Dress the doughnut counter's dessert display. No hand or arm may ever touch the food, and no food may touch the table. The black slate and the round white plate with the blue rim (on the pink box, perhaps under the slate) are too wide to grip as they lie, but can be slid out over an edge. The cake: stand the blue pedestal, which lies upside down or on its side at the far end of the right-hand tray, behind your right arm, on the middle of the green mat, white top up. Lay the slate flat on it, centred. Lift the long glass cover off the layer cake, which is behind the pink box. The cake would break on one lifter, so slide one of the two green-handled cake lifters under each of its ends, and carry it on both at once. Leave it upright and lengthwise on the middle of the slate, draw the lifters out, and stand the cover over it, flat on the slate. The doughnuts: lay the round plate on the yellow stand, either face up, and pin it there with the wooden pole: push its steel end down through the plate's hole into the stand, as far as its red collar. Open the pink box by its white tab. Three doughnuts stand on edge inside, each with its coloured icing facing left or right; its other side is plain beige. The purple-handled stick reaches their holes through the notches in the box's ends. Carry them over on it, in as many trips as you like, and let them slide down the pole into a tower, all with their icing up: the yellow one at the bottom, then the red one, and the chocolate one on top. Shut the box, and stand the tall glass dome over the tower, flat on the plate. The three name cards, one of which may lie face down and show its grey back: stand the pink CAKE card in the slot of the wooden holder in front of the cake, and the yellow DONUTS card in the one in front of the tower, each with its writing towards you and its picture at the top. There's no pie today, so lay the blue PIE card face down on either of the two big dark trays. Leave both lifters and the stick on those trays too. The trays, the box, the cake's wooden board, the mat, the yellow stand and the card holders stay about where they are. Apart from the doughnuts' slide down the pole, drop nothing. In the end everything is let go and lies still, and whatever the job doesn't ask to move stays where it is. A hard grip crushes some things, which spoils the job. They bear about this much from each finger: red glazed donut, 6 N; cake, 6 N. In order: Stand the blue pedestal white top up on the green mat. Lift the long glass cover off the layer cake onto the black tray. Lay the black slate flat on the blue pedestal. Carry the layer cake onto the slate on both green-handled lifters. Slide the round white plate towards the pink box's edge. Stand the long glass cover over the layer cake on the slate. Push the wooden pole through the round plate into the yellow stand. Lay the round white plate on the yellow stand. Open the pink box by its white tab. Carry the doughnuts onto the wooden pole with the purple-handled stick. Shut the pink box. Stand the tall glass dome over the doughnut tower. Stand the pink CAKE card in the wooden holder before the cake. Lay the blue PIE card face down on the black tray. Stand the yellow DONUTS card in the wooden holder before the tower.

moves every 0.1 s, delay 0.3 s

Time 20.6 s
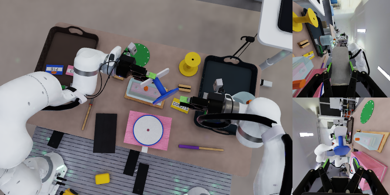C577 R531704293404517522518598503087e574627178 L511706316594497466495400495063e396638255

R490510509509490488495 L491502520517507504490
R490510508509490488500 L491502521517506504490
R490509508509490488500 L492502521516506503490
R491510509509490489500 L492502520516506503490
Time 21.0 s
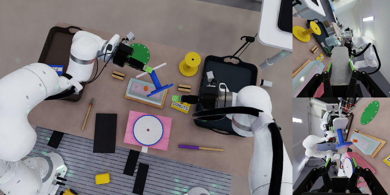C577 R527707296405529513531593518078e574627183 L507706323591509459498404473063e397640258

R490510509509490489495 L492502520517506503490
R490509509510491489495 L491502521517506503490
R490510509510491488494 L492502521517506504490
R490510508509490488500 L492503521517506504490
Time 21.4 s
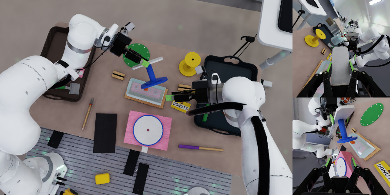C577 R522711299411546503543582539075e572628188 L503707333586527456499415447063e398642262

R490510509509490489495 L492502520517506504490
R490510509509490489500 L492502520517506503490
R491510508509491488495 L492505521517506503490
R490509509509491488500 L493508521516506504490
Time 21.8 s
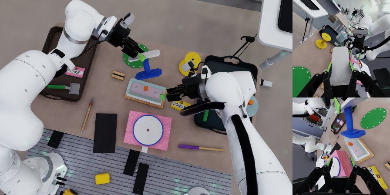C577 R517715302420560498549566557068e570628190 L498707342580543458498432427063e398644264

R490509509510490489500 L492514521516506504490
R490510509509490489500 L493517521517506503490
R491510509509491488495 L492524520517506503490
R490509509510490488495 L493526519516506504490
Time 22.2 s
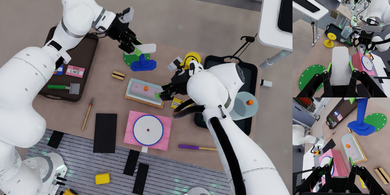C577 R513718305432573497549548572062e568629193 L494709350574557464494452412063e399646265

R490510509510490489494 L493526520516506504490
R491510510509491489500 L493525520516505503490
R495507507505495493500 L496515511509503502490
R495505505504496494500 L497514507507502501490
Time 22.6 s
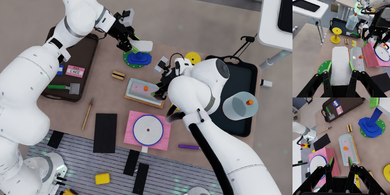C577 R509721308444583499545531584057e567629195 L491717358569567472488472405063e401648267

R496505506506494493500 L497515509508503502490
R492506506506494493500 L496519510508503502490
R494505503503497496500 L499512505505502501490
R500503504502498497494 L500508504503501500490
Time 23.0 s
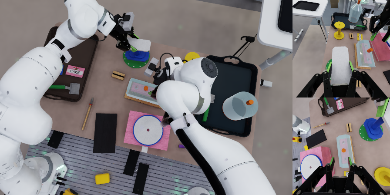C577 R506724310455589503538515591055e565630196 L488725364565573481483489402063e402649268

R499503504503497496494 L499509502502501500490
R496504504503497496500 L499510502502501500490
R496504503502498497500 L500509503503501500490
R498503503502498497500 L501507502
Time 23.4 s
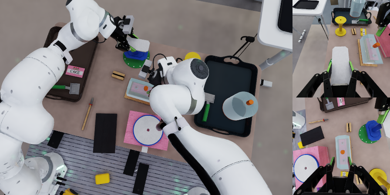C577 R504725312461592506533508594051e564630197 L487730367564576484481495402063e403650268

R498502503502498497500 L502508501
R497503503502498497500 L502509501
R498503503502498498500 L502507501
R499502502 L501503500
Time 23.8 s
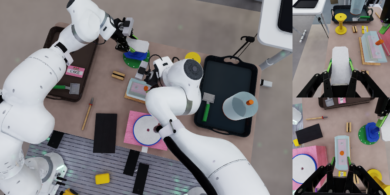C577 R503726312465593508530503595049e563631198 L486733368563576486481498402063e403650268

R499502501
hold
hold
hold
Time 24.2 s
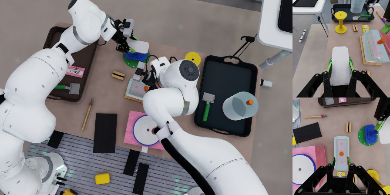C577 R502727313467594510528500596049e563631198 L486735368563576486481498402063e404651269

hold
hold
hold
R499503501 L501502500
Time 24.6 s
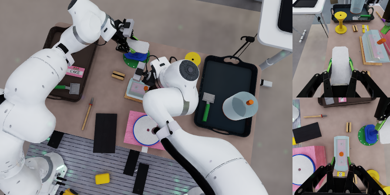C577 R502727313467594510528500596049e563631198 L486735368563576486480498402063e404651269

R498506501 L501503501
R495512501 L501507501
R494516501 L501509501
R493519501 L501510501
R493518502 L501509501
R494514501 L500507501
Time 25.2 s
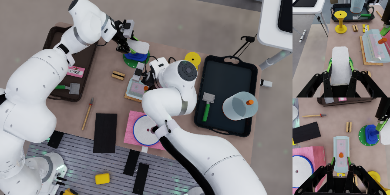C577 R501731314467594509527500596049e562631200 L487737368563576486480498402063e404652269

R496510501 L501505501
R498505500 L501502501
R498503500
R498501499
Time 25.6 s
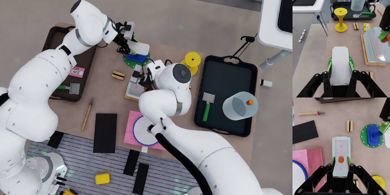C577 R499737314467594509528500596049e561633204 L487740368563576486480498402063e405653270

hold
R499500499500500500460
R500500500500500500460
R500500500500500500460
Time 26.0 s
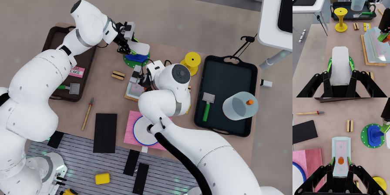C577 R498739314467594510527500596049e561633205 L487741368563576486480498402063e405653270

R500500500500500500464
R500500500500500500473
R500500500500500500479
R500500500500500500479
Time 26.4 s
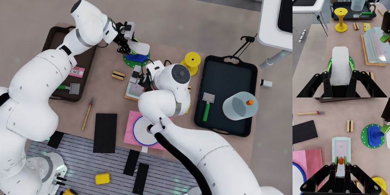C577 R498739314467594510527500596024e561633205 L487741368563576486480498402063e405653270

R500500500500500500479
R500498500
R500495500
R500486500
R500477500
R501469499
R501470499
R501475500
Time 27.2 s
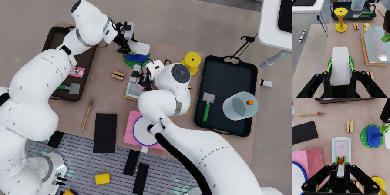C577 R498736315467594510527500596021e561633204 L487741368563576486480498402063e405653270

R501481500
R502485500
R501486500
R501487499
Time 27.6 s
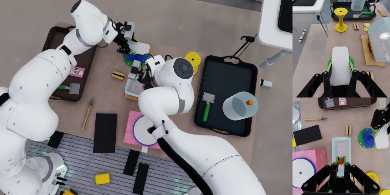C577 R498725314467594510527500596021e562631200 L487741368563576486480498402063e405653270

R501489499
R501492500
R501492500
R501491500
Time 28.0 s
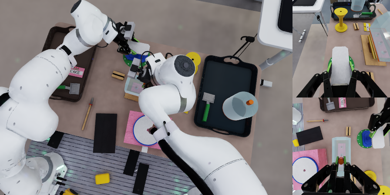C577 R498721314467594509527500596021e562631199 L487741368563576486480498402063e405653270

R502490500
R502492500
R501496500
R501498500
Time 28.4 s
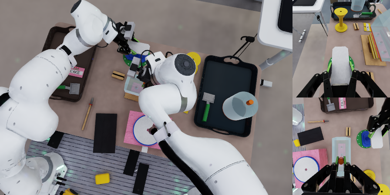C577 R498718314467594510527500596021e562631198 L487741368563576486480498402063e405653270

R501498500
R500498500
R500498500
R500498500
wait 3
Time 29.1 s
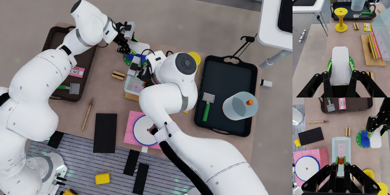C577 R498717315467594510527500596021e562631198 L487741368563576486480498402063e405653270

hold
R502494500 L499500500500500500521
R505489501 L499500500500500500521
R514479502 L499500500500500500521
R521475504499501500490 L501498500501500500514
R515483503 L501496500501500499505
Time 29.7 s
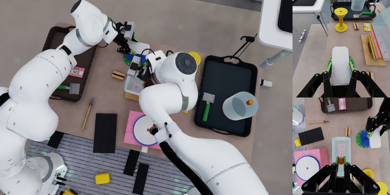C577 R499716315467594510527500596021e563630197 L487741368563576486480498402066e405653270

R516487504 L497494500
R522488505500500500490 L494491501
R527485506 L494490501
R526489504500501501490 L492480500
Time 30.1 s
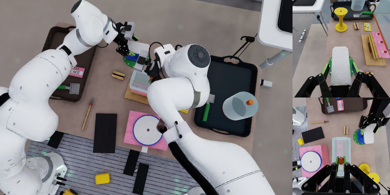C577 R505707316468594509529500596021e564630195 L487741368563576486480498402084e404653270

R524496505 L490472501
R521498505 L491473501
R521498505 L493475500
R520499504 L495474501
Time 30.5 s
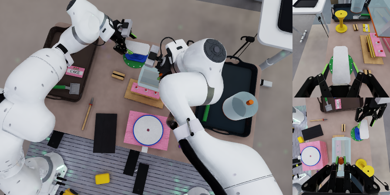C577 R516702318468594510530500595021e566629194 L484735369564576486481499402085e403651269

R520501505500501500490 L496474501
R524500505 L495480500
R525500506 L498489500
R534500508500501501490 L501492500
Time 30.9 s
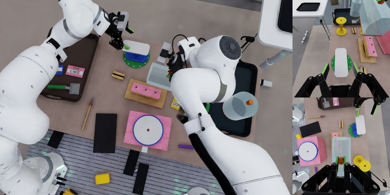C577 R526702320468594510531500595021e567629194 L482723369564576486480499402085e400648267

R534500508 L500495500
R530500508
R530500508500500500490
R532500509
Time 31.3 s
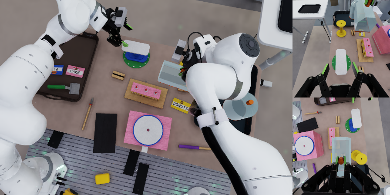C577 R539702323468594511532500595021e569629195 L481718369564576486480499402085e399646266

R531501508500501500490
R531501508
R532500508
R532500508500501501490
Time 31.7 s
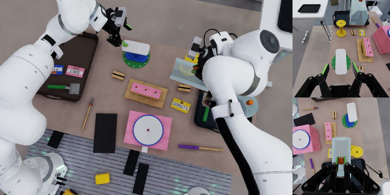C577 R552702326468594511533500594021e571630197 L481718369564576486480499402085e399646267

R532500509
R531500508
R531500509
R532500509500501501490
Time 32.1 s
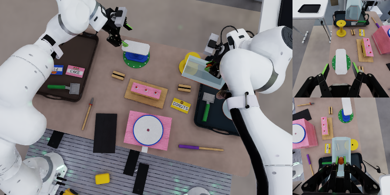C577 R566702329469594512535500594021e573631201 L481718369564576486480499402085e399646267

R532500509
R531501508
R530502508
R527508508500501500490
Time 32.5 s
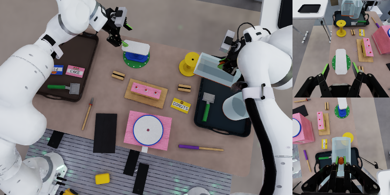C577 R580702332468594512536500593021e576633205 L481718369564576486480499402085e399646267

R525512507
R520520506
R519524507
R517529506
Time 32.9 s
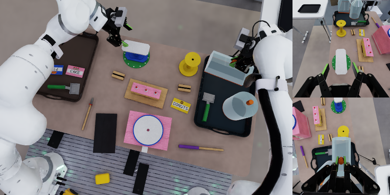C577 R593704334469594512537500593021e579635210 L481718369564576486480499402085e399646267

R516530506501501501490
R515529505
R514529504
R509530504
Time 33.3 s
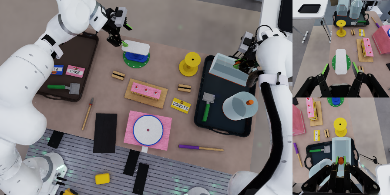C577 R601714336469594512538500593021e581638215 L481718369564576486480499402085e399646267

R506528503
R503519503
R501514502
R500513501
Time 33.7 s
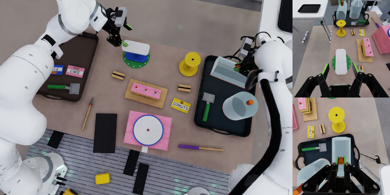C577 R606727337468594513538500592021e583640218 L481718369564576486480499402085e399646267

R500515501
R500513502
R500506502
R500505501
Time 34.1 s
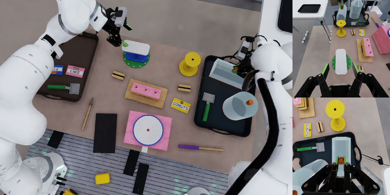C577 R607733337468594513538500592021e583642220 L481718369564576486480499402085e399646267

R500506501
R499509501
R500509502
R500507501
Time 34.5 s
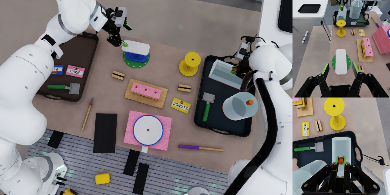C577 R607736338468594513538500592021e583642221 L481718369564576486480499402085e399646267

R500505501
R500503501
hold
hold
